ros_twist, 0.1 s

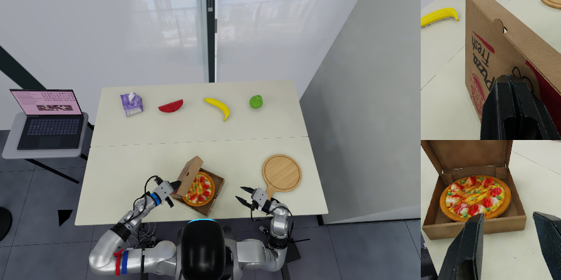R 216 -148 144, 56 79 -25, 81 -59 -2, 39. L 270 100 179, 59 -71 -39, -81 -55 -21, 0. Camera 27 -24 1062, 43 -2 -90, -8 -100 -2

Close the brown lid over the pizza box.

right_twist: {linear: {x: 0.000, y: 0.000, z: 0.000}, angular: {x: 0.00, y: 0.00, z: 0.00}}
right_gripper: {position: 0.040}
left_twist: {linear: {x: -0.064, y: -0.121, z: -0.078}, angular: {x: 0.04, y: 0.52, z: 0.20}}
left_gripper: {position: 0.000}
